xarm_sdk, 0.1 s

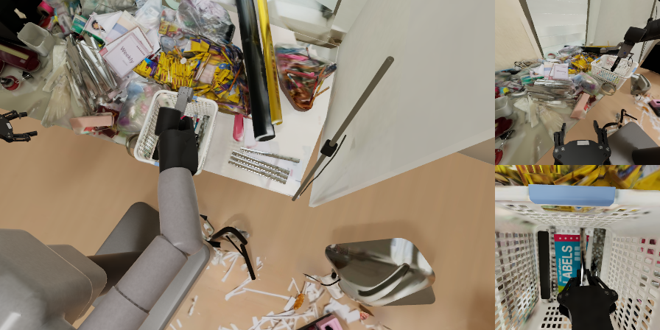R 524 14 26, 11 5 -99, 39 -92 0, 14. L 266 424 150, 75 -33 -57, -39 -92 1, 70. Camera 358 -348 1064, 19 13 -97, 55 -83 -1
right.set_servo_cartesian([523.6, 14.1, 26.2, -179.9, -6.8, 23.0])
right.set_gripper_position(171)
left.set_servo_cartesian([265.6, 423.6, 149.6, 179.0, -55.2, -22.3])
left.set_gripper_position(850)

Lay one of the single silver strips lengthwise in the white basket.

right.set_servo_cartesian([522.9, 14.1, 22.3, -180.1, -6.4, 22.7])
right.set_gripper_position(322)
